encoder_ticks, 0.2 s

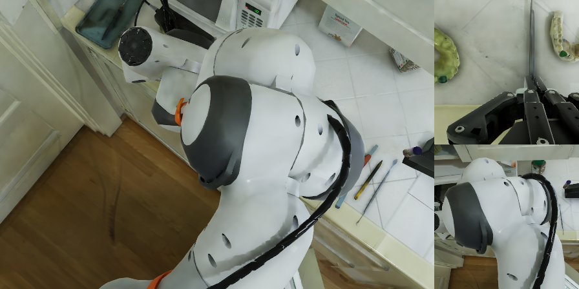R joints -51 50 37 -118 -93 146 -70, 564 -121 22, 21 -25 -95, -77 -63 0, 5. Camera 109 -94 1107, 23 -5 -97, -23 -97 0
1471,2613,2474,701,987,3713,1247,5

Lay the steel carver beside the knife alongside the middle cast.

1472,2617,2472,703,982,3713,1248,2
